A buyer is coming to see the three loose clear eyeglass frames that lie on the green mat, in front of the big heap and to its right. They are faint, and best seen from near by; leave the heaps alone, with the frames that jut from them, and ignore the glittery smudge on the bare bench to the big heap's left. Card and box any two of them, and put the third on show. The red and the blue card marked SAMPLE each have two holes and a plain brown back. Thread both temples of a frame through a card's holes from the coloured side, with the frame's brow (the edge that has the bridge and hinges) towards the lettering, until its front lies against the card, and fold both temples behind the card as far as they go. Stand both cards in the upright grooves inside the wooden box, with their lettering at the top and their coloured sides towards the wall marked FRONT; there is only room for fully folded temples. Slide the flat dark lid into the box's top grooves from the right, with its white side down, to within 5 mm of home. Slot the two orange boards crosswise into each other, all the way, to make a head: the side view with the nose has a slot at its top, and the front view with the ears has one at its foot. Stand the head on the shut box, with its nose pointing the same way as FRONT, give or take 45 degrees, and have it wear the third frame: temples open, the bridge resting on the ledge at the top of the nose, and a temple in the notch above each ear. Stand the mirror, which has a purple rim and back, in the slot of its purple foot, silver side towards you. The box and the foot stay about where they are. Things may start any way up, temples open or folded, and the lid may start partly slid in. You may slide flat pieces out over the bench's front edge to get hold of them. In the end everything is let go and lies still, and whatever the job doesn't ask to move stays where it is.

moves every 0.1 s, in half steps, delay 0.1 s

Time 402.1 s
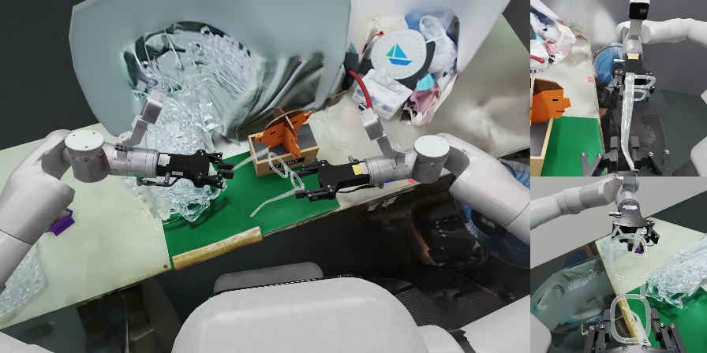C568 R516643303402517487493535593046e633611255 L483637307597526501512459410016e386610235

L494498497
L486496498
L482496501
L481496503
L481496503
L483496503
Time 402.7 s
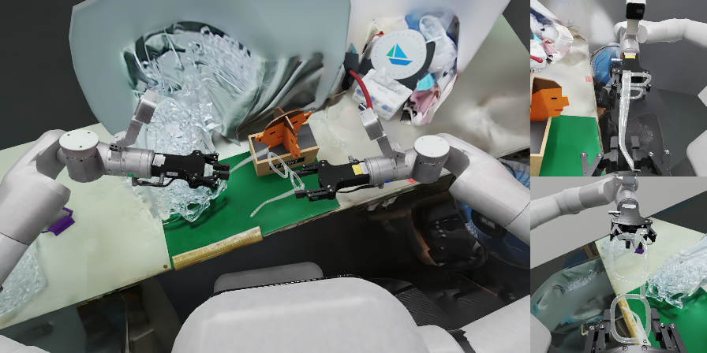C568 R516643303402517487493535593046e633611255 L480636306597525500511458410016e385610234

L485498504
L487498502
L487496502
L487496502
L487496502
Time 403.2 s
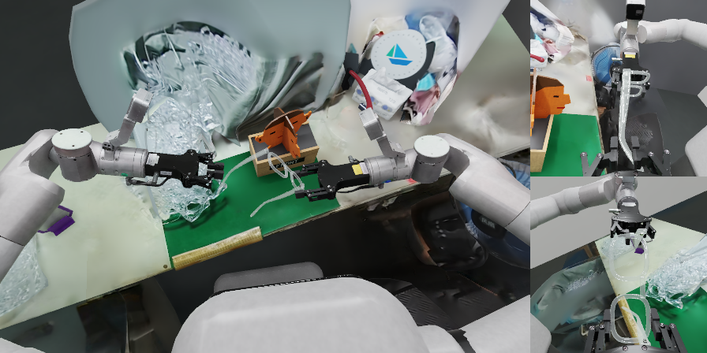C568 R516643303402517487493535593046e633611255 L478635306597525500511458410016e385609233

L487498502
L486496502
L486496502
L487496502
L487496502
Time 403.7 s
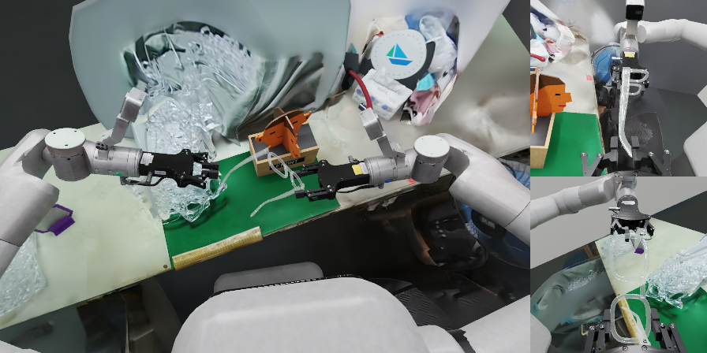C568 R516643303402517487493535593046e633611255 L475635306597525500511458410016e385609233

L487496502
L487498502
L491498503
L495498503
hold
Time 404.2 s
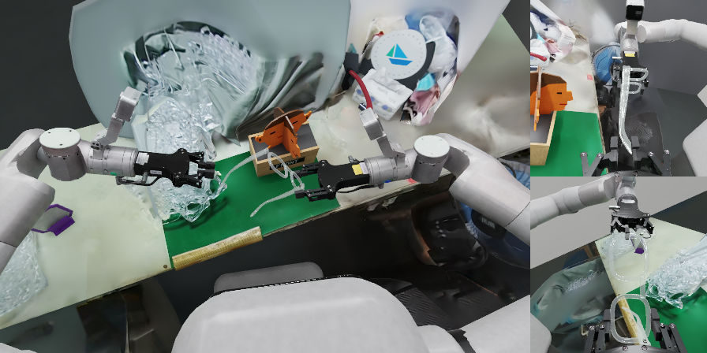C568 R516643303402517487493535593046e633610254 L473634306597525500511458410016e384609232

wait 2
R507492507515502496490
R514484515532506493490
R519478520538508490490
R521480520538506490490
R521480520538506490490
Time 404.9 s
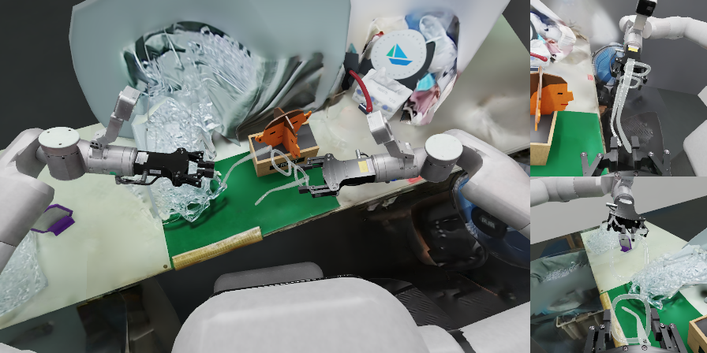C568 R519640306403524496499512599046e635606250 L473634306597525500511459410016e384609232

R519480520538508492490
R519480520538508492490
R521482520538506490490
R521480520538506490490
R519478520538508492490
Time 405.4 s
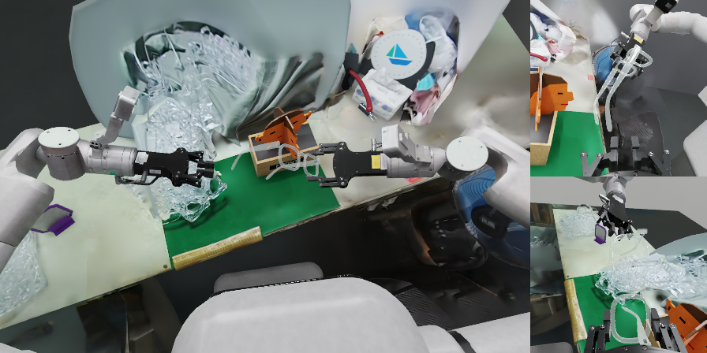C568 R524635311405530512505477597046e637600244 L473634306597525500511459410016e384609232

R519480518538508492490
R521482518538506490490
R521480518536506490490
R519478520536508490490
R519480520538508490490
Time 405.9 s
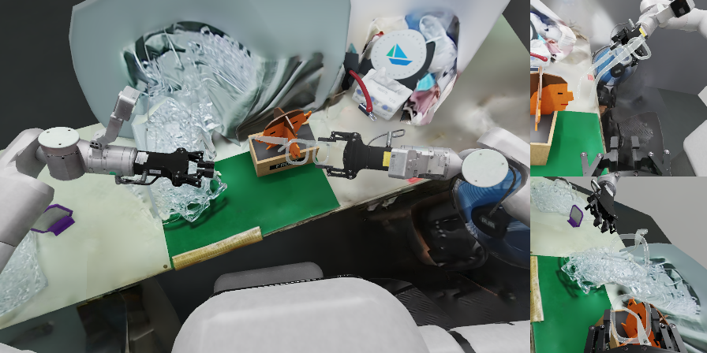C568 R529630317409530528508445583046e638594238 L473634306597525500511459410016e384609232

R519482518538506492490
R517490519536506492490
R514496523536508492490
R508504524536506492490
R506514525536506492490
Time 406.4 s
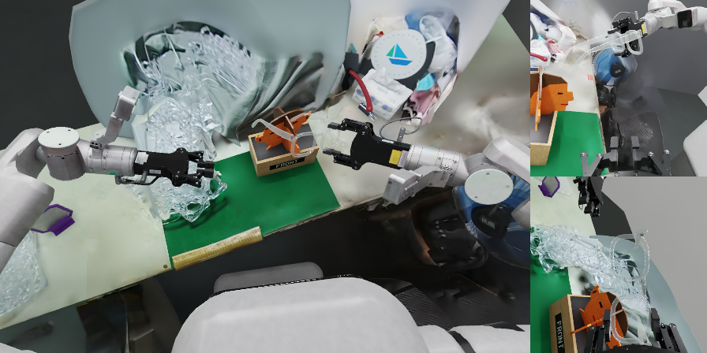C568 R533627323413524544507419558046e638591235 L473634306597525500511459410016e384609232

R499524528536506492490
R496534532534508492490
R492542533534506494490
R488548534534506494490
R485554538532506493490
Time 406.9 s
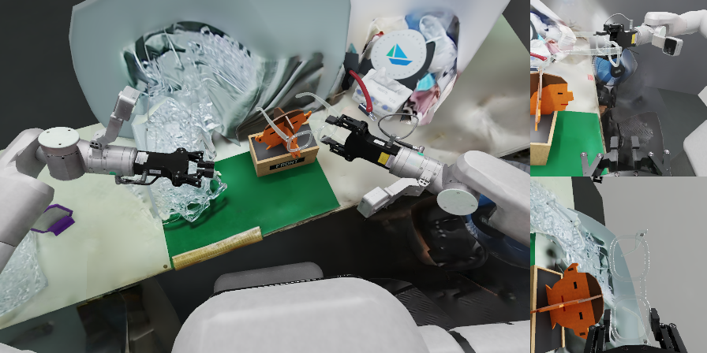C568 R532633331418513556503404527046e637597241 L473634306597525500511459410016e384609232

R484550534530506493490
R488538522519504495490
R489532516511502498490
R491528519508502499490
R491526517506502499490
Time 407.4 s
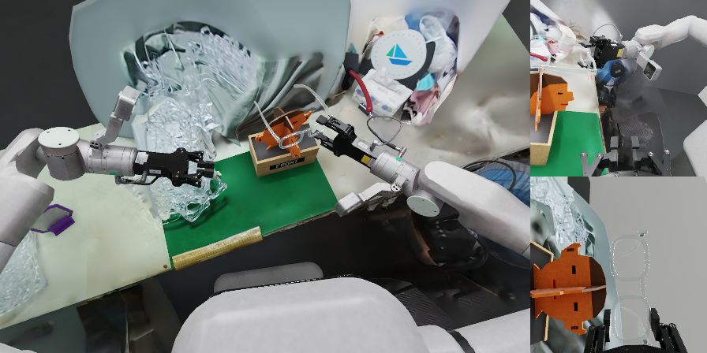C568 R530642338420506560500400509046e636606248 L473634306597525500511459410016e384609232

R493520515506500499490
R494516511506500499490
R494516511
R494516509504502499490
R496516510
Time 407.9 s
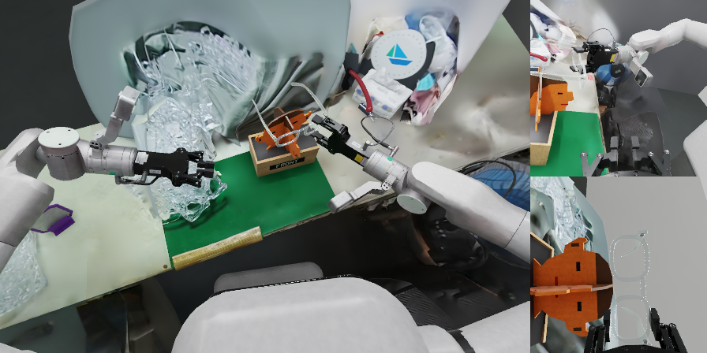C568 R528645341421503561499400503046e634610252 L473634306597525500511459410016e384609232

R495516507504500499490
R497510506
R497506504
hold
hold
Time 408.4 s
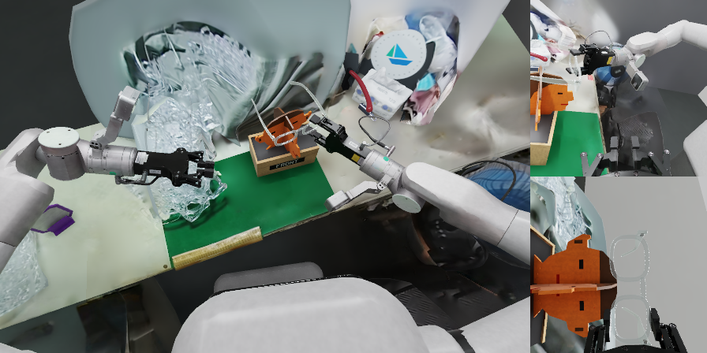C568 R528647342421502561499400502046e633613253 L473634306597525500511459410016e384609232

hold
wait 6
R505524497
R509548493498498502490
R507564493
R503556496
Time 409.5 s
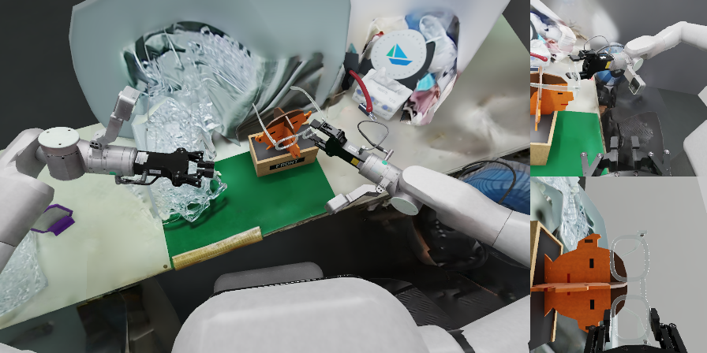C568 R529654341420502561499400502046e632615254 L473634306597525500511459410016e384609232

R498542498
R498532500
R498528500
R498520498
R500516500
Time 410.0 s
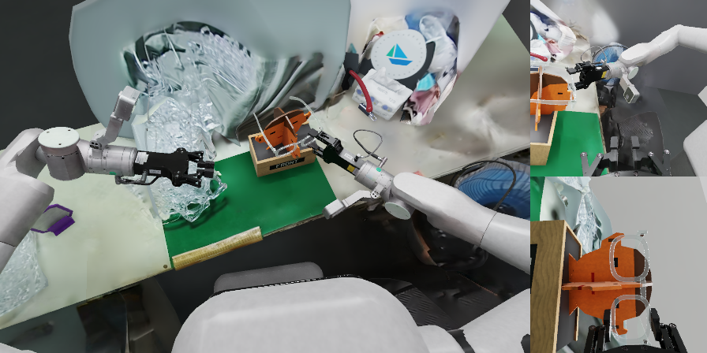C568 R529662341420503560499400503046e631619256 L473634306597525500511459410016e384609232

R500514500
R498518500
R498514500
R498512502
R498512502
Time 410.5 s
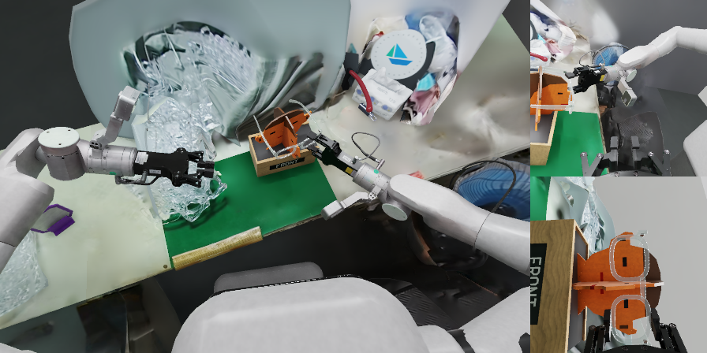C568 R529665342421502561499400502046e630621256 L473634306597525500511459410016e384609232

R498510500
R498504500
hold
hold
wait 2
R500500498500498500516
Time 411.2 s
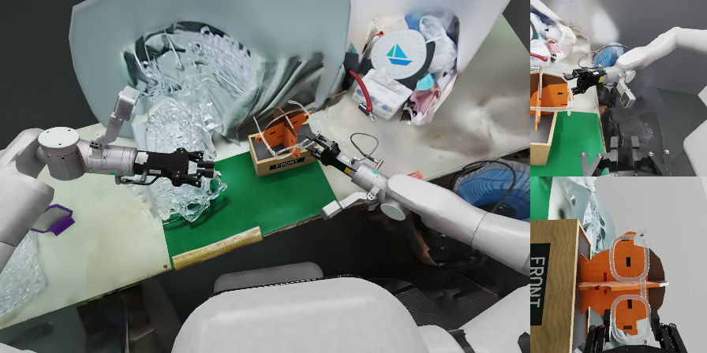C568 R528667342420502561499400503046e629622257 L473634306597525500511459410016e384609232

R500500500500498500516
R500500502500500500514
hold
hold
hold
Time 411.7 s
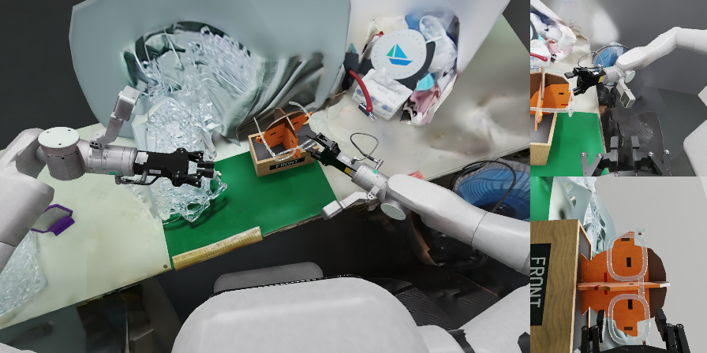C568 R528667342420503560499400503060e630620256 L473634306597525500511459410016e384609232

hold
R515498486
R531498475
R545500461
R545502453
R531502465
R524502470
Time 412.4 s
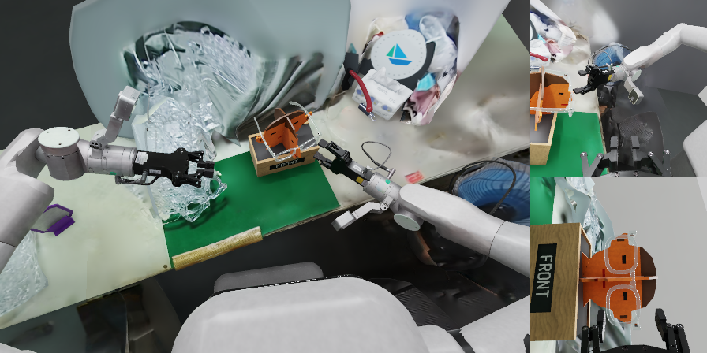C568 R536665334420502560499400503060e633615251 L473634306597525500511459410016e384609232

R522498469
R520500469
R516502476
R514500480
R513500484
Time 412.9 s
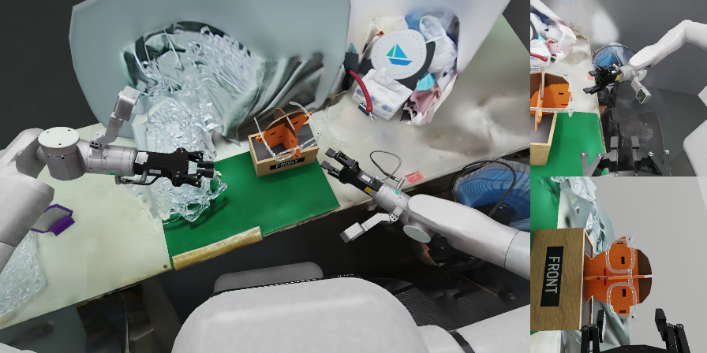C568 R539664328420502560500400503060e635610248 L473634306597525500511459410016e384609232

R511500486
R511502486
R511502486
R510502488
R507502493
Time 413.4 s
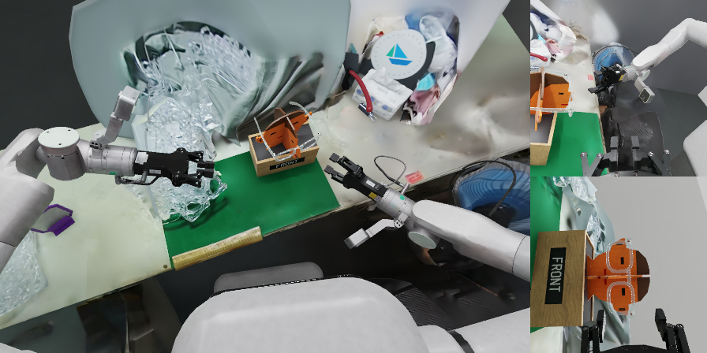C568 R541664325420502560499400503060e636608246 L473634306597525500511459410016e384609232

R505502497
hold
hold
hold
hold
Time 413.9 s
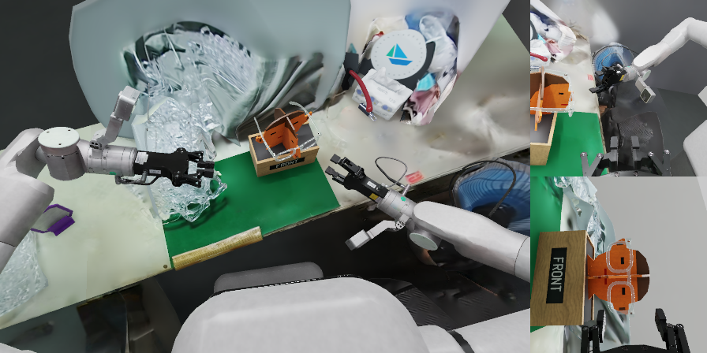C568 R541664324420502560499400503060e636608246 L473634306597525500511459410016e384609232

hold
hold
hold
hold
hold
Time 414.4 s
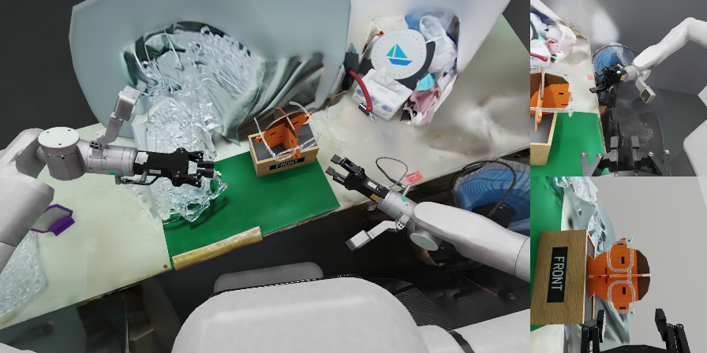C568 R541664324420503560499400503060e636607246 L473634306597525500511459410016e384609232

hold
hold
hold
hold
hold
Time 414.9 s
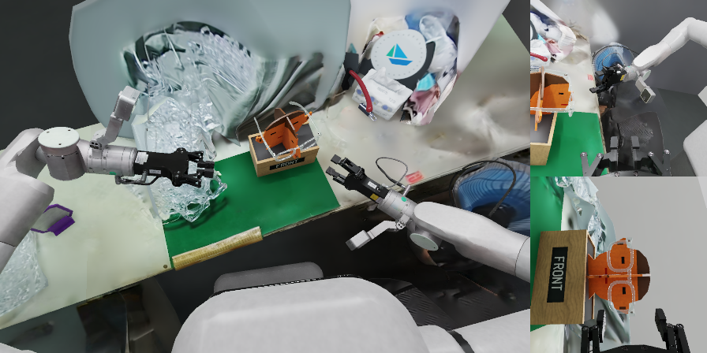C568 R541664324420503560499400503060e636607246 L473634306597525500511459410016e384609232

done
